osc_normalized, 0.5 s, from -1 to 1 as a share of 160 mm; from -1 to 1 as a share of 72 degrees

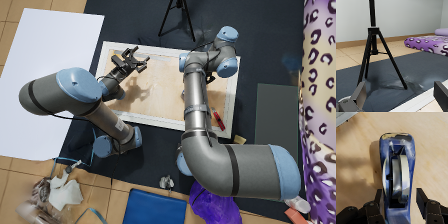R 465 -228 153, -31 22 -92, 58 82 0, 48. L 552 99 257, 82 -58 -6, -58 -82 0, 87. Camera 165 -164 943, 11 11 -99, 17 -98 -9

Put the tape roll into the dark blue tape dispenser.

[0.101, -0.073, 0.309, 0.000, 0.000, 0.000, -0.11, 0.000, 0.000, 0.000, 0.000, 0.000, 0.000, -1.00]
